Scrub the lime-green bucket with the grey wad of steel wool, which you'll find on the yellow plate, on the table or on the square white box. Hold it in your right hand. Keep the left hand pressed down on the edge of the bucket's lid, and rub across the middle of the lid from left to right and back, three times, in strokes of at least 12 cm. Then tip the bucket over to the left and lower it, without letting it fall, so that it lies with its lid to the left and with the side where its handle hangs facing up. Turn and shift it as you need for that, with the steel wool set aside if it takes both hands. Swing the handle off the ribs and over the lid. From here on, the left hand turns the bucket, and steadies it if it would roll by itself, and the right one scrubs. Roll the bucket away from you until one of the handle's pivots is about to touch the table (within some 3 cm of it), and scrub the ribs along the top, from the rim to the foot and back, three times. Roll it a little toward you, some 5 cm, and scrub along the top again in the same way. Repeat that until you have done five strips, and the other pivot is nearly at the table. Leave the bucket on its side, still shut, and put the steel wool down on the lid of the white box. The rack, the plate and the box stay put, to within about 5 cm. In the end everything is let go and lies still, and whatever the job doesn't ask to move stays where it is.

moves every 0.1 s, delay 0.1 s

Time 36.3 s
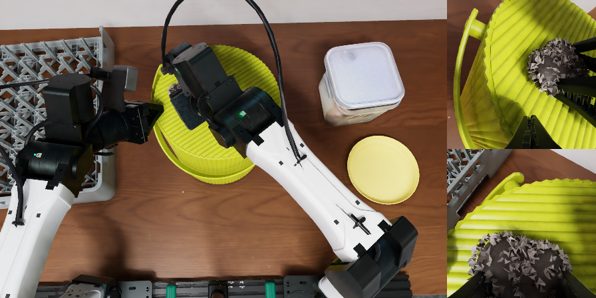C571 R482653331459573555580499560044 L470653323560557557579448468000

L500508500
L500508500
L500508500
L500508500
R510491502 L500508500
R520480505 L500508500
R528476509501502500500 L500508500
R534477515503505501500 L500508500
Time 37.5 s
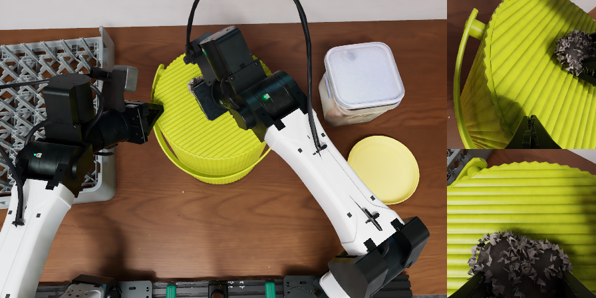C571 R494652336463577551583502556044 L470653323560557556579448468000

R543480509506509500500 L494485498497500495500
R542480508505509500500 L489480501498499490500
R542481508505508500500 L483483500497499483500
R542481508506508500500 L479485498496499479500
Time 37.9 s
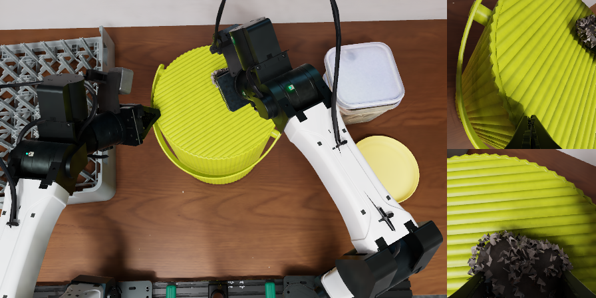C571 R505652339468578553587502549044 L467654321562558552576441475000

R543482508506508500500 L481488495496500476500
R542482507506508500500 L487482494499503473500
R542482508506508499500 L492483495501504472500
R541483507505509499500 L494485495501504472500
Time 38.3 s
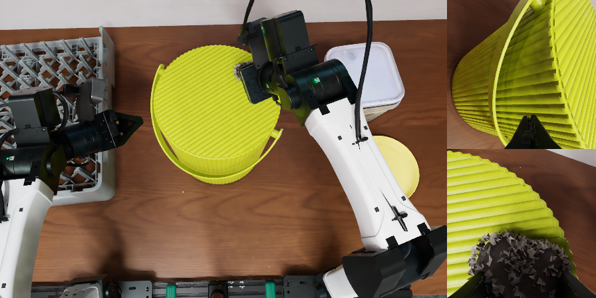C571 R517652343471578555590503543044 L458659319571549551562423487000

R542484507505509499500 L499491496500504472500
R542485507505509499500 L502495498499504473500
R543488507505508498500 L505500498497504474500
R541490507505508498500 L506502498496503476500
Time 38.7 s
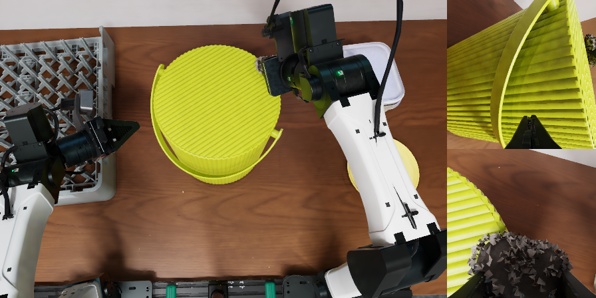C571 R528653346476579557594503535044 L457665319580531551542410489000

R539491507505507498500 L506504498494503477500
R539493508505507498500 L506506499492503478500
R538493509506507498500 L505508499491503478500
R536496510506507498500 L504510499489502478500
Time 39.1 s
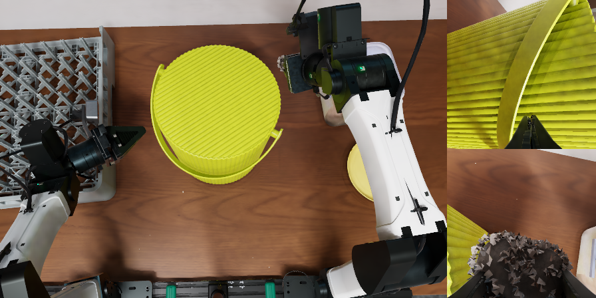C571 R539655348481579558596502528044 L458671319584514552524404488000

R535499510505506498500 L504513499486503478500
R536501510505506498500 L504515500484503478500
R536503511505506498500 L503508500486503484500
R535506510504506498500 L502501501488503490500
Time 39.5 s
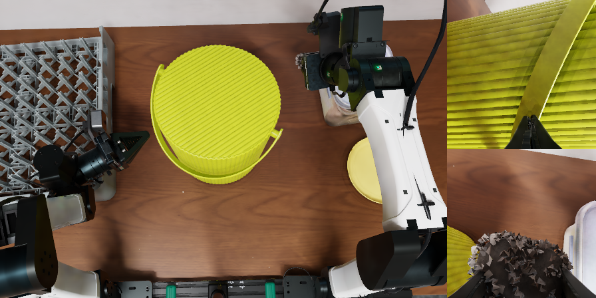C571 R549659351485579560598502522044 L459680319585502552503400498000

R534506510504506498500 L501489502497503496500
R534506510504506498500 L501485504504503499500
R535506510504506498500 L501485504507503500500
R536506510503506498500 L500485504508503501500
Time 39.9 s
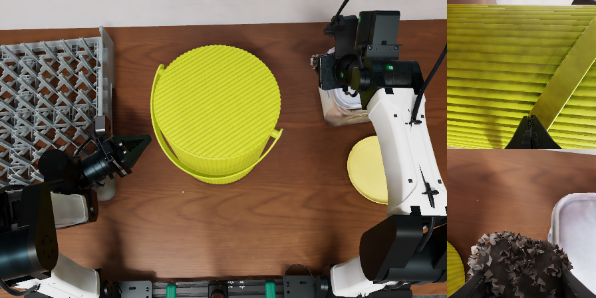C571 R559665354488579560599502516044 L459680318585501552498400506000

R536505510503506498500 L500489504506503501500
R535505511504506497500 L500491504505502501500
R535504511504506497500 L500493503504501501500
R535505510504507497500 L500495502503501501500
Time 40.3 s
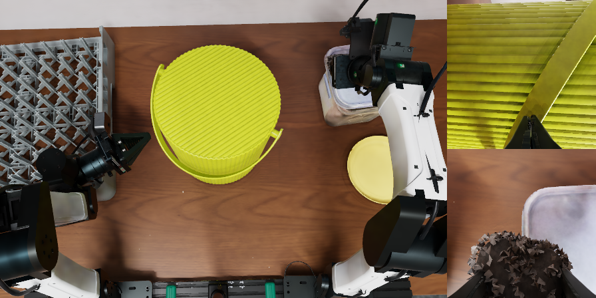C571 R568670357492580560599502510044 L459678319587500550498400503000

R536506510504507497500 L500497502
R536505509503506497500 L500497501
R527501506503505497500
R523500507504504497500
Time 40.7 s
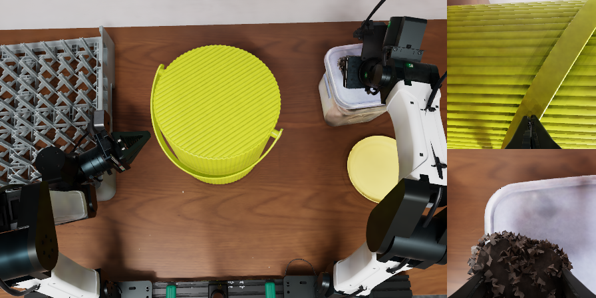C571 R577677359496581558600502504044 L459677319587500549499400502000

R520498508505503497500
R520501506504503497500
R518502504503503497500
R515500503504502497500
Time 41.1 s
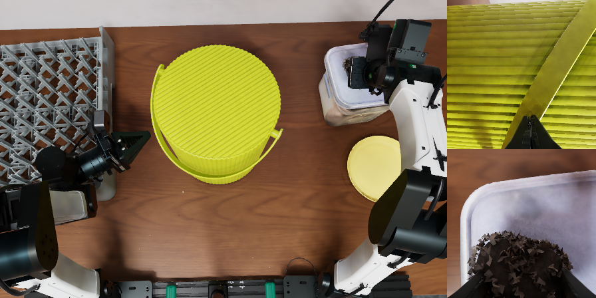C571 R580680361497581559600502503044 L459677319587500549499400502000

R513498504504502497500
R513498503504502497500
R513498503504502497500
R513498503504502497500
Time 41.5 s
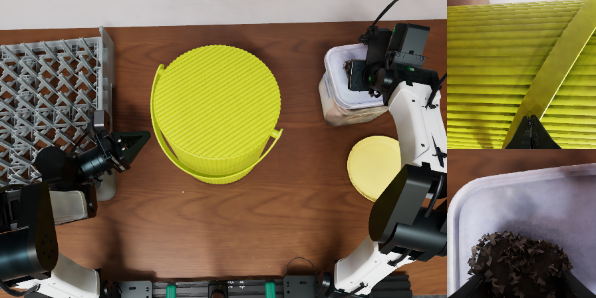C571 R581683361497580560600502503044 L459677319587500549499400501000

R514498503504501497500
R513498502503502497500
R512498501502502497500
R512497501502502497500
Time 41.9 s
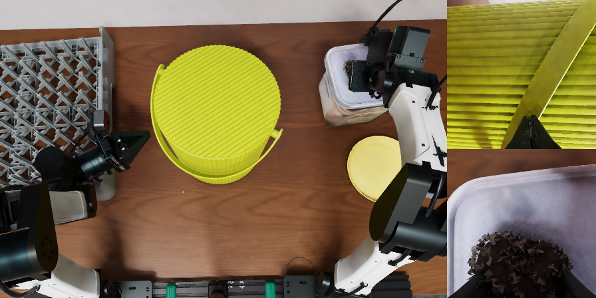C571 R581683362496579561600502503044 L459677319587500549499400501000

R511497501502502497500
R511497501502502497500
R511497501502502497500
R510497500501502498500
R508498500501502498500
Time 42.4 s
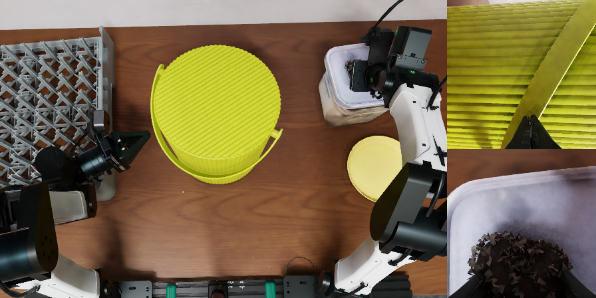C571 R583683362497579562600501503044 L459677319587500549499400501000

R505498500
R503498500
R502498500
R501498500
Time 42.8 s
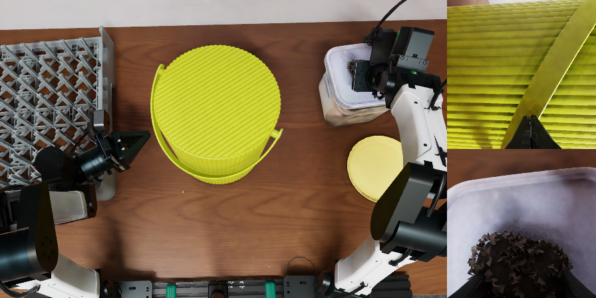C571 R584683362498578562600501502044 L459677319587500549499400501000

R501497500
R501498500
R500497500
R500498500
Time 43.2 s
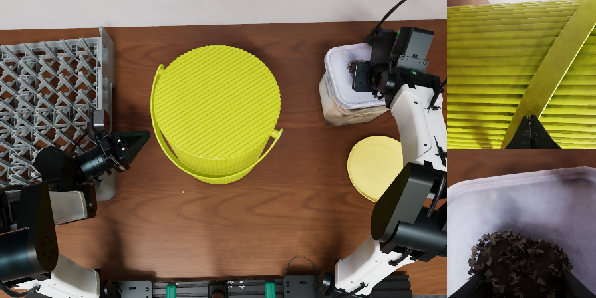C571 R584683362499578562600500502044 L459677319587500549499400501000

R500498500
R500498500
R500498500
R500498500
R500498500500500500536 L500500500500500500540
R500498500500500500536 L500500500500500500540
R499498500500500500519 L500500500500500500527
R498498500 L500500500500500500506
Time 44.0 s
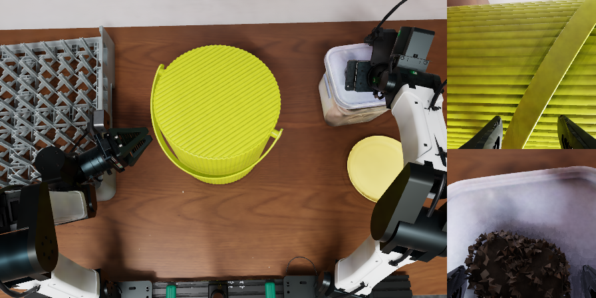C571 R584683362500578562600499501079 L459677319587500549499400501042

R498498500
R498498500
R498498501
R498498501
R499497501 L503501501
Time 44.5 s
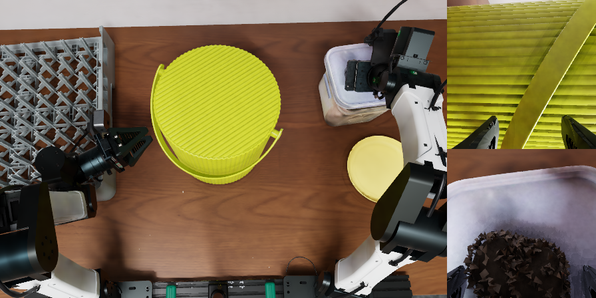C571 R584683362500579562600500501080 L459677319587500549499400501044

R499497501 L507500503
R499487496502500502500 L510501504
R499478491503501503500 L512501505
R499464485505502505500 L511501507
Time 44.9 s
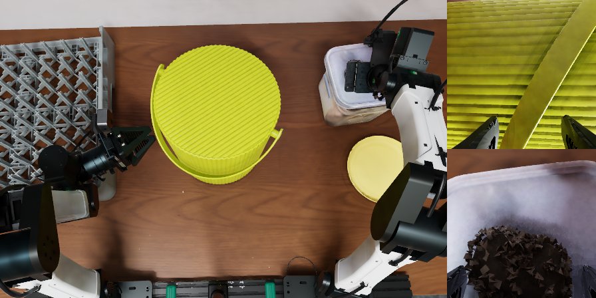C571 R584683360499580560600500501080 L462676320588500548499400500044

R498455481507503508500 L511502508
R494454480508505512500 L510502508
R489459480509506515500 L509503507
R484468482508506518500 L505502505
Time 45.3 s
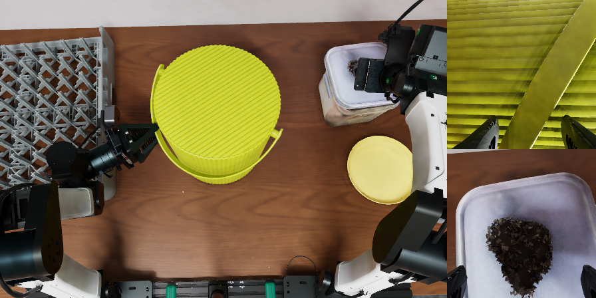C571 R584668354497574567600507497080 L466676321588499548499400500044

R482476482507507520500 L502501504
R481482484507507521500 L500495501
R481483485507507522500 L500489499501498500500
R481481487508508522500 L499483494502497500500
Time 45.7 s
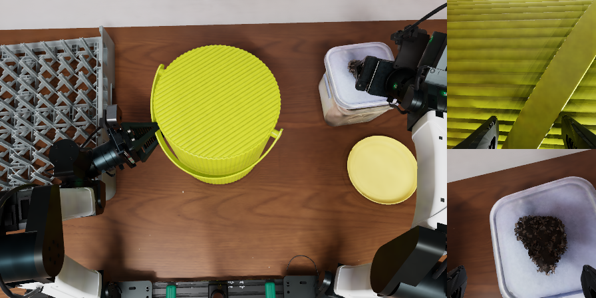C571 R579660349489568573597524492080 L466675322587500549499400502045

R481480487509508522500 L498483491501496500500
R481481487509508521500 L497482486501496499500
R481482487508507522500 L496482483500495499500
R481483487507507522500 L498483481497495498500
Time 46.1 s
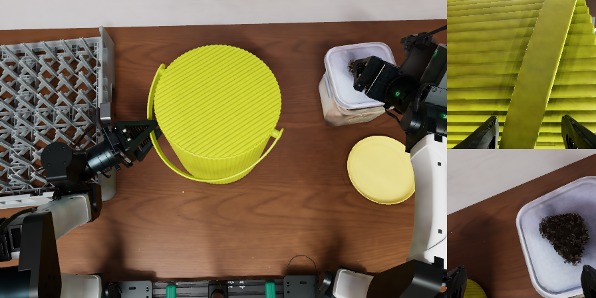C571 R575653345485557580590542487080 L466666318586498551500400497045

R480483487507506522500 L499481480497495498500
R480483487507507522500 L501479481497495498500
R480483487507507522500 L503480483496495498500
R479483487506506522500 L505479486497494498500
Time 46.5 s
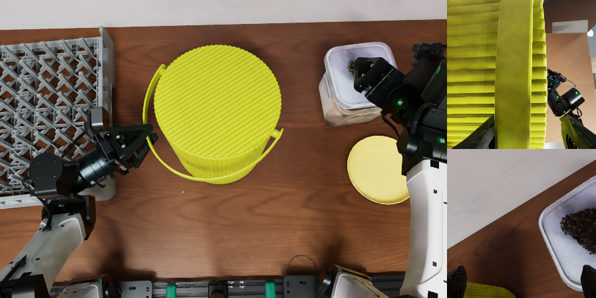C571 R571646341482546587579559485080 L466656312584498555499400497045

R479484488506506522500 L508478489498493498500
R479484488506506521500 L510476493498492498500
R480486488506506521500 L510473498499491498500
R482486488506507521500 L511467504501491499500
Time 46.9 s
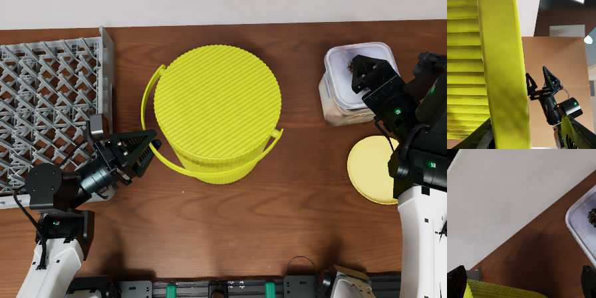C571 R565639336479534592566574487080 L470649307581499558498400501045

R484487488505507521500 L512464507502490499500
R485487488505508521500 L514464509502489499500
R487487489505508521500 L515465511502489499500
R487487489505509521500 L516465514502488500500
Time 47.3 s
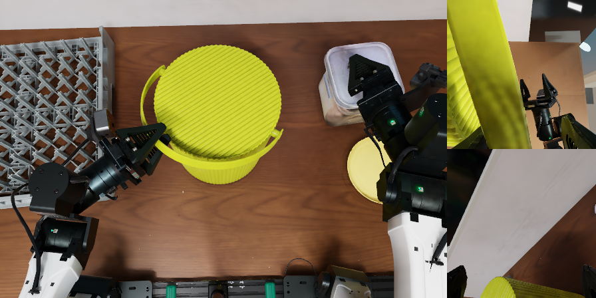C571 R559633332479523595550586491080 L477638307578499562498400501045

R488488490505509521500 L517465517502488500500
R489488490506510521500 L518466520503487500500
R491488490506510521500 L520469524502487500500
R492488490505510520500 L520476529500486501500
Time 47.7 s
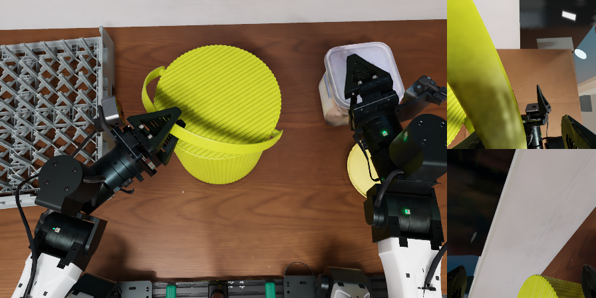C571 R553626327482511598533594496080 L485626310574497568497400498045

R493488490505511520500 L519478532500486501500
R493487491506511520500 L518481533500489501500
R494488491506511520500 L518484532500492501500
R496490492505511519500 L519488531499495501500
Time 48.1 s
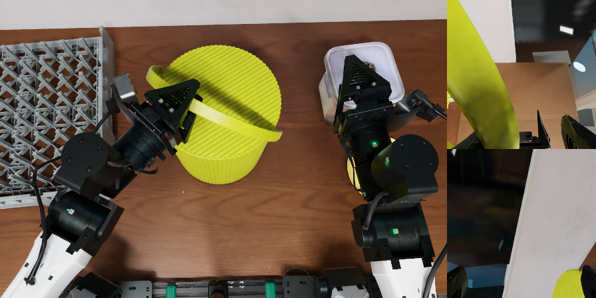C571 R548619323487500599515599501080 L492618318567497574498400498045

R498493493504511517500 L520490530499496501500
R503498497502509512500 L514495522
R506503500500507507500 L513498520
R506505501499505504500 L513499519
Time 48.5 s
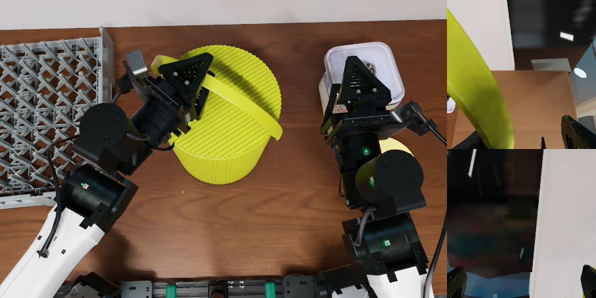C571 R547616321495496600502600504080 L496614325565498576498400498045

R502505501500502502500 L514498520
R500505501 L511500516
R499505502 L510501514
R499505502 L510501513
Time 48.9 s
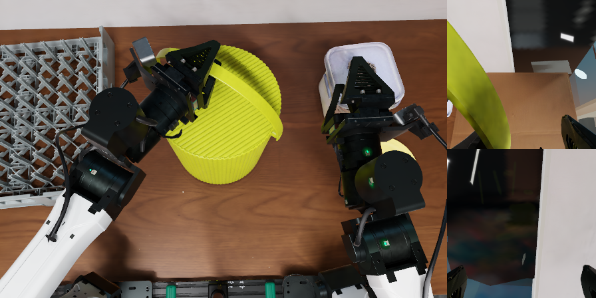C571 R548617321497496600501600504080 L498613329565498576498400499045

R499503501 L510502513
R499503501 L510502513
L510502513
L510502513
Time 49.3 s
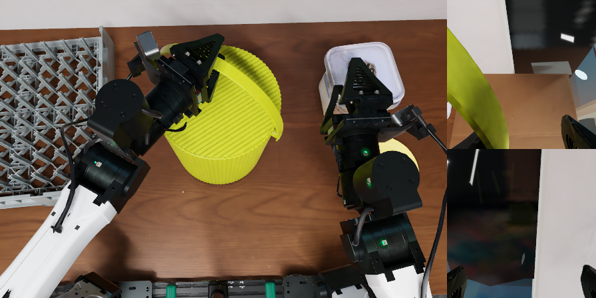C571 R548617321497496600500600504080 L500613332565498576498400499045

L509502511
L507502509
L506502507
L506502506
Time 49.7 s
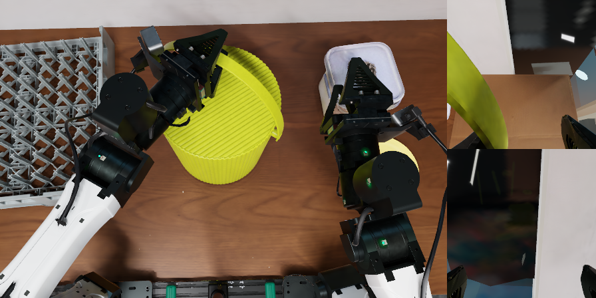C571 R548617321497495600500600505080 L501613333565498576499400499045

L505502506
L505502506
L504503504
L503503503
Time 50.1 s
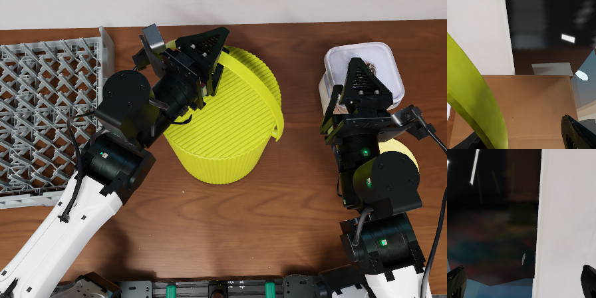C571 R548617321497495600500600505080 L501613334565498576499400499045

L502502502
L501502501
hold
hold
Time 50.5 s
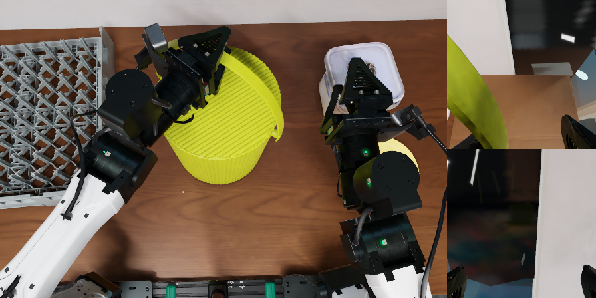C571 R548617321497495600500600505080 L502613334565498576499400499045

L500502501
L500502501
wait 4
L499501500500500500460
L499501500500500500460
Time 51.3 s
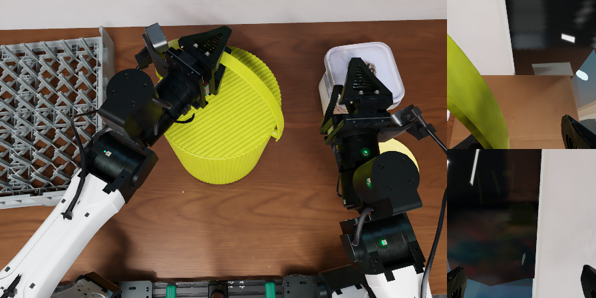C571 R548617321497495600500600505080 L502616335565501576500400501022

L498493498502500498478
L496485494503500497494
L496485494503501496495
L497485495503501496495
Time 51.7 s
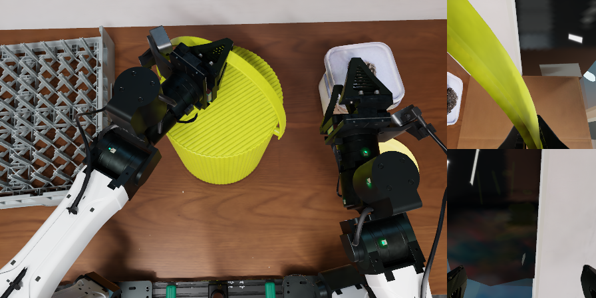C571 R548617321497495600500600505080 L503618336565502576502400501006

L496486492502501497495
L495487490502500497495
L495486491502498498495
L495485493502497498495
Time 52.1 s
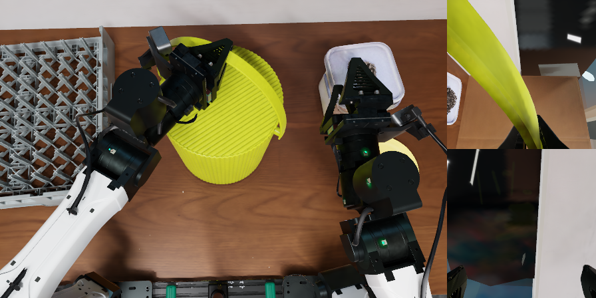C571 R548617321497495600500600505080 L502617335564502576501400501006

L495485495502492498495
L494484495503487498495
L492484497503481498495
L488484499503476498495
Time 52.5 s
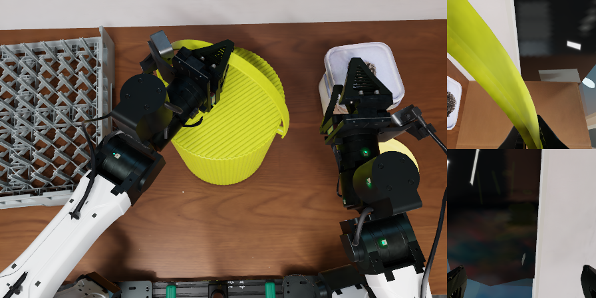C571 R548617321497495600500600505080 L504617335558502581501400501006

L484485501503472498495
L481485503503469498495
L480485505503468499495
L480486506503468499495
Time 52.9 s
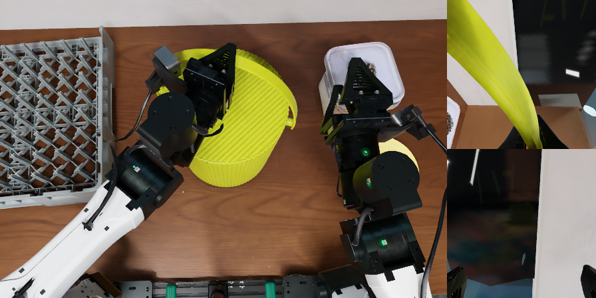C571 R548617321497495600500600505080 L503617333537501593501400501006

L482486508503468499495
L484485508503468499495
L485485507503468499495
L485485505503468499495
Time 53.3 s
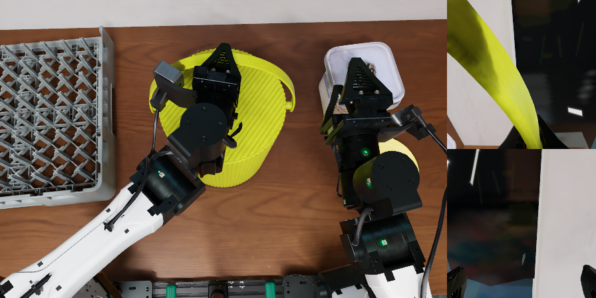C571 R548617321497495600500600505080 L501618335509501600502400501006

L485486503503468500495
L485486501502468500495
L486490500502471501495
L487493499501474501495
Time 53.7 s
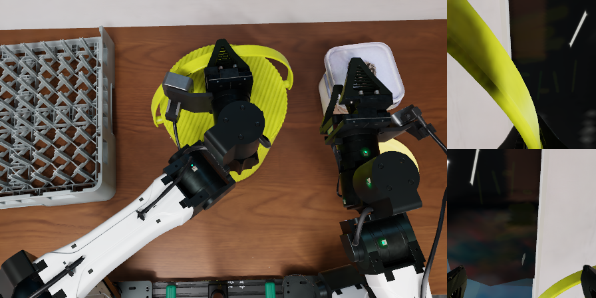C571 R548617321497495600500600505080 L498617336481498598501400498006

L490497498500481502495
L493500498499486502495
L496500499500491502495
L500502501499495502495
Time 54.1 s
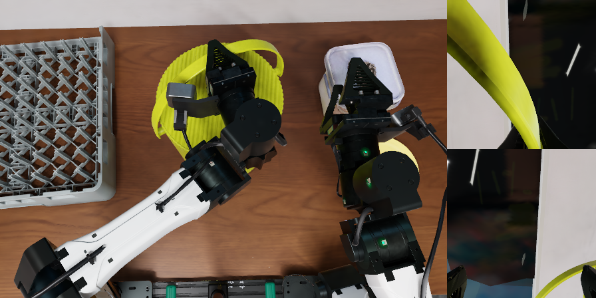C571 R548617321497495600500600505080 L495617335465497593500400497006

L503502501499498503495
L505503502498499503495
L506503502498500503495
L507503502498500503495
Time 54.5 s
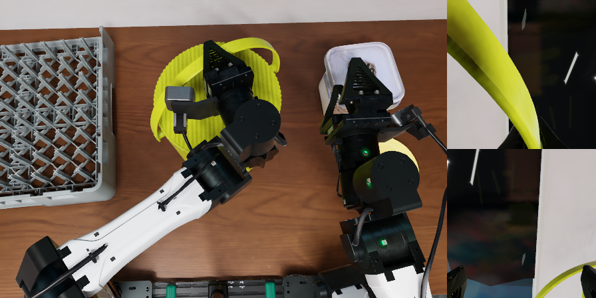C571 R548617321497495600500600505080 L494617334462497592500400497006

L507502503499501503495
L507502503499501503495
L507502503499501503495
L505502502
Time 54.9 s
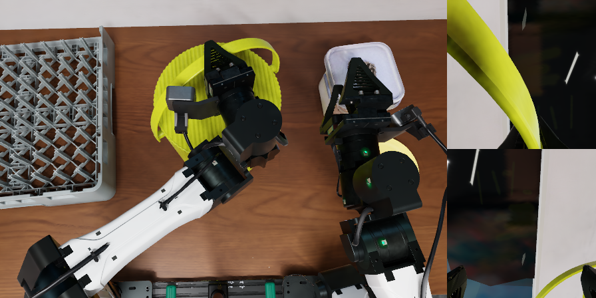C571 R548617321497495600500600505080 L495617335462497593501400497006

L504502501
L502501501
hold
hold
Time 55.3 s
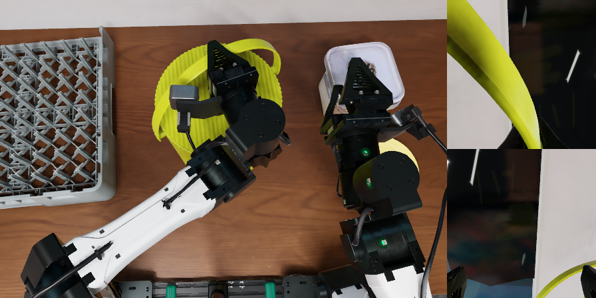C571 R548617321497495600500600505080 L495617335463497593503400498006

hold
hold
hold
R500500500500500500465 L500499500500500500540
R500500500500500500465 L500499500500500500540
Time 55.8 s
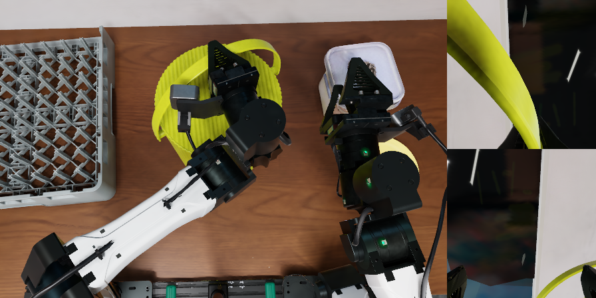C571 R548617321497495600500600505061 L496616335463497593502400497020

R500500500500500500484 L499503500499500501524
L500511500497500503500
L500511500497500503500
L500510500498500502500
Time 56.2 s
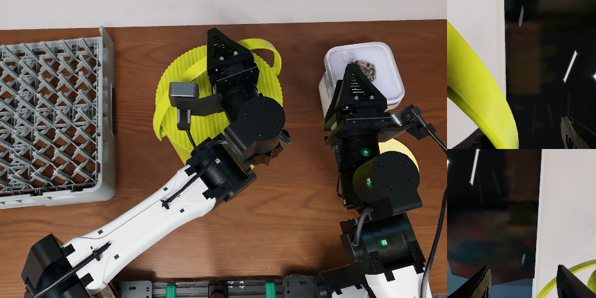C571 R548617321497495600500600505045 L496615335463496593502400497044

L499508500
L499508500
L503506489
L507503478
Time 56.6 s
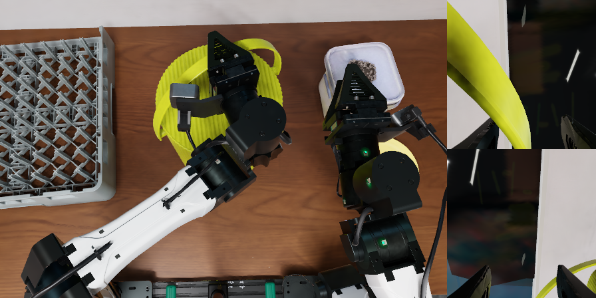C571 R548617321497495600500600505045 L496617335463497593503400498044

L509501469
L506498465
L497498465498500502500
L491499465496503505500
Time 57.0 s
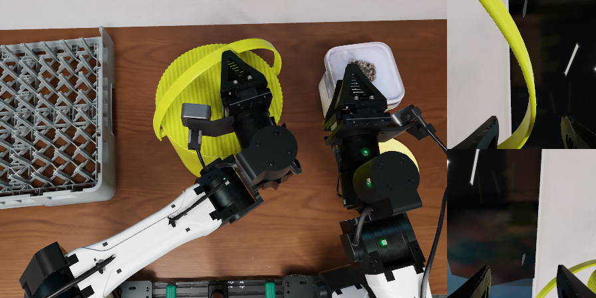C571 R548617321497495600500600505045 L502618325468497595503400498044

L481496469495509505500
L476493473494514503500
R489500501500501500500 L474493478494518501500
R478500501500502500500 L479493481494522499500
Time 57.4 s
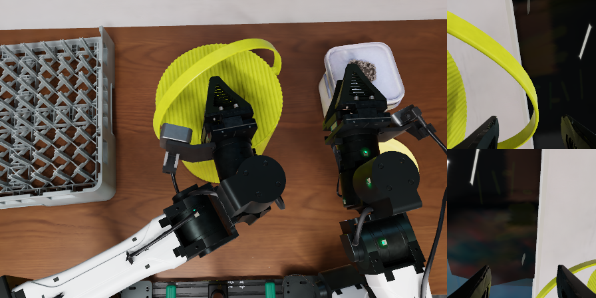C571 R546617321495495600500600505045 L493617314479503598514401506044

R473499501500505501500 L482498484492524502500
R477500503499508500500 L484501485491525504500
R480497502500510500500 L484502489491525505500
R482491501501511501500 L485502490491525505500
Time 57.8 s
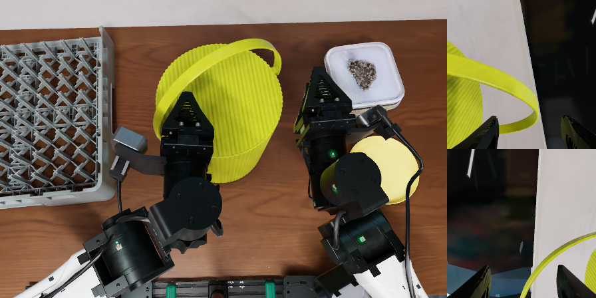C571 R533621321494498600501600502045 L484615307502513599519403512044

R481488501502511501500 L486505493491526507500
R482485500503511502500 L488507495491528509500
R481487500503510502500 L490510498491529510500
R480488500502510502500 L493510499491531510500
